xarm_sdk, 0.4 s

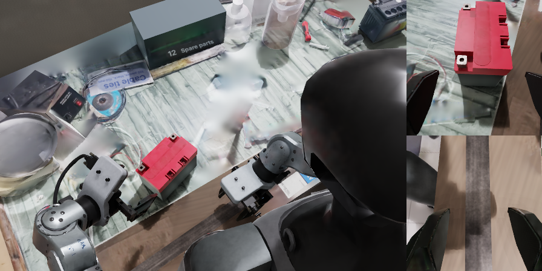R 133 76 36, -24 58 -78, 94 35 -2, 52. L 197 248 107, 47 -67 -58, -81 -59 1, 82. Camera -35 175 701, 45 -11 -89, -23 -97 0
right.set_servo_cartesian([133.4, 76.1, 35.5, -178.7, -39.0, 109.9])
right.set_gripper_position(545)
left.set_servo_cartesian([197.2, 247.7, 107.5, 178.6, -54.9, -52.9])
left.set_gripper_position(850)

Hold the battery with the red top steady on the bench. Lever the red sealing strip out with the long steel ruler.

right.set_servo_cartesian([134.4, 74.0, 11.7, -178.5, -39.3, 109.3])
right.set_gripper_position(536)
left.set_servo_cartesian([220.7, 210.8, 76.1, 177.7, -54.5, -52.6])
